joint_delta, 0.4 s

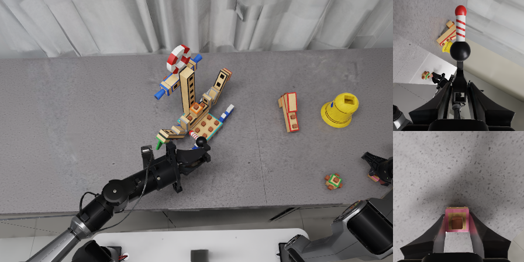R joints -52 95 -69 6 54 -10, 229 -575 18, 18 -18 -97, -71 -70 0, 31. L joints -40 64 -48 -86 18 -26, 238 -12 211, 49 -84 -22, 47 4 88, 20. Camera -6 -8 888, 42 1 -91, -2 -100 -2

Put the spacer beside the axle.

R525413502497578515469 L500500500500500500480
